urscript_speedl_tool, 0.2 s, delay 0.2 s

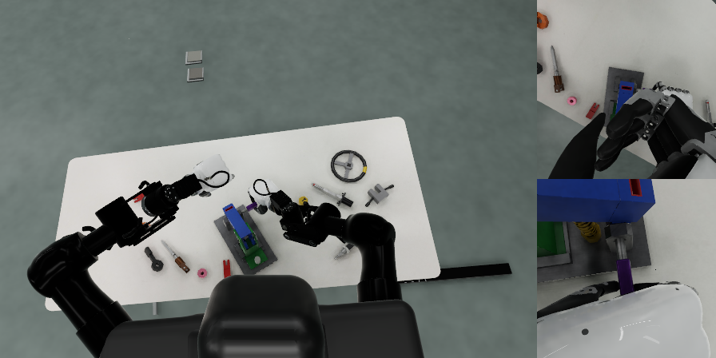R -67 1156 429, -45 89 -13, -38 -6 92, 13, tips -36 129 218, -31 159 204, -40 120 159, -60 125 150, -80 130 142. L -158 941 406, 2 100 3, 76 -4 65, 56, tips 36 109 226, 29 180 206, 41 123 159, 61 128 151, 82 135 145. Camera 1224, -1 91 41, 100 2 0

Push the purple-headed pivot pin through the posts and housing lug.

speedl(in_tool([0.001, 0.007, -0.005, 0.33, -0.05, 0.06]), a=5) # right
rq_move(187) # right
set_thumb([0.000, 0.000, 0.000]) # right
set_index([0.000, 0.000, 0.000]) # right
set_middle([0.000, 0.000, 0.000]) # right
set_ring([0.000, 0.000, 0.000]) # right
set_little([0.000, 0.000, 0.000]) # right
speedl(in_tool([0.000, 0.000, 0.000, 0.00, 0.00, 0.00]), a=5) # left
rq_move(92) # left
set_thumb([0.000, 0.000, 0.000]) # left
set_index([0.000, 0.000, 0.000]) # left
set_middle([0.000, 0.000, 0.000]) # left
set_ring([0.000, 0.000, 0.000]) # left
set_little([0.000, 0.000, 0.000]) # left
